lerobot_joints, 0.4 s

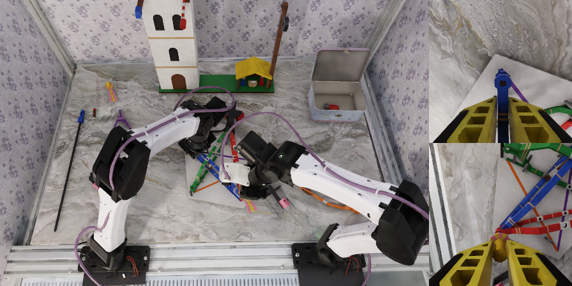R joints 49 78 56 -51 -11 -33, 164 -69 114, 4 34 -94, 99 -11 1, 14. L joints -41 119 91 -61 -10 -81, 324 73 48, 13 12 -98, 66 -75 0, 10. Camera -152 2 953, 49 1 -87, -1 -100 -2
{"right_j1.pos": 48.5, "right_j2.pos": 77.8, "right_j3.pos": 56.4, "right_j4.pos": -51.3, "right_j5.pos": -11.4, "right_j6.pos": -33.2, "right_grip.pos": 15, "left_j1.pos": -41.3, "left_j2.pos": 119.0, "left_j3.pos": 90.8, "left_j4.pos": -60.6, "left_j5.pos": -10.0, "left_j6.pos": -81.0, "left_grip.pos": 10}

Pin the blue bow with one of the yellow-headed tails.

{"right_j1.pos": 48.6, "right_j2.pos": 78.1, "right_j3.pos": 55.6, "right_j4.pos": -50.5, "right_j5.pos": -11.4, "right_j6.pos": -33.2, "right_grip.pos": 0, "left_j1.pos": -41.3, "left_j2.pos": 119.0, "left_j3.pos": 90.8, "left_j4.pos": -60.6, "left_j5.pos": -10.0, "left_j6.pos": -81.0, "left_grip.pos": 0}
